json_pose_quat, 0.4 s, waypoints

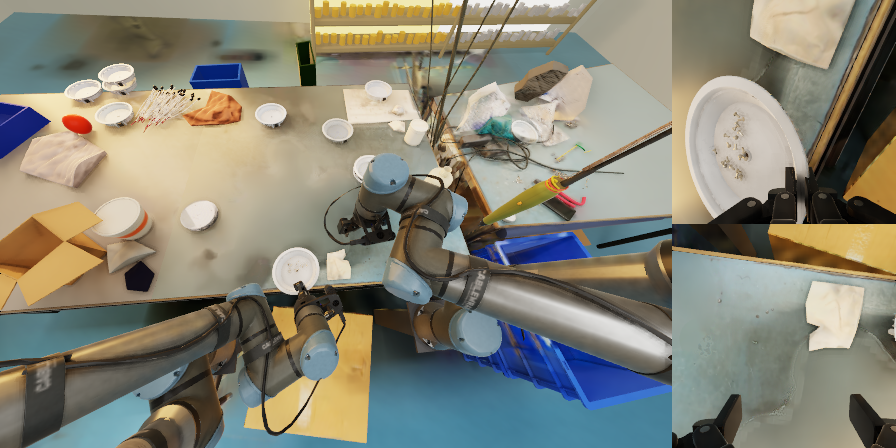R 308 -119 183, 0 0 -100, -14 99 0, 87. L 150 78 57, 48 17 -86, -79 -34 -51, 9. Camera 89 7 757, 40 -8 -91, -8 -100 5
{"right": {"position": [0.308, -0.119, 0.183], "rotation": [0.002, 0.071, -0.997, 0.000], "gripper": 0.087}, "left": {"position": [0.150, 0.078, 0.057], "rotation": [0.213, -0.802, 0.535, -0.160], "gripper": 0.009}}

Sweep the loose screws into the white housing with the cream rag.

{"right": {"rotation": [0.001, 0.072, -0.997, 0.000], "gripper": 0.088}, "left": {"position": [0.225, 0.143, 0.044], "rotation": [0.236, -0.844, 0.459, -0.145], "gripper": 0.000}}
